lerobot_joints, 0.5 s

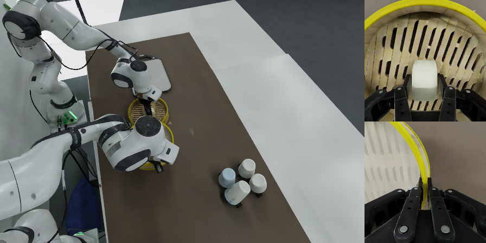R joints 13 -19 8 -139 10 123 12, 406 -213 176, -1 12 -99, 9 -99 -12, 9. L joints -21 4 -14 -134 2 140 -32, 443 150 40, 0 0 -100, 0 -100 0, 49. Camera 396 -576 1003, 18 53 -83, 95 -32 0
{"right_j1.pos": 12.8, "right_j2.pos": -19.1, "right_j3.pos": 8.3, "right_j4.pos": -139.1, "right_j5.pos": 9.6, "right_j6.pos": 122.8, "right_j7.pos": 11.9, "right_grip.pos": 10, "left_j1.pos": -20.7, "left_j2.pos": 4.5, "left_j3.pos": -14.2, "left_j4.pos": -133.7, "left_j5.pos": 1.8, "left_j6.pos": 139.6, "left_j7.pos": -32.1, "left_grip.pos": 55}

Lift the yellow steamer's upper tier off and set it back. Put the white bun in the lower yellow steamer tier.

{"right_j1.pos": 12.8, "right_j2.pos": -19.1, "right_j3.pos": 8.3, "right_j4.pos": -139.1, "right_j5.pos": 9.6, "right_j6.pos": 122.8, "right_j7.pos": 11.9, "right_grip.pos": 0, "left_j1.pos": -20.5, "left_j2.pos": 0.0, "left_j3.pos": -14.4, "left_j4.pos": -132.0, "left_j5.pos": 0.1, "left_j6.pos": 133.7, "left_j7.pos": -30.8, "left_grip.pos": 70}
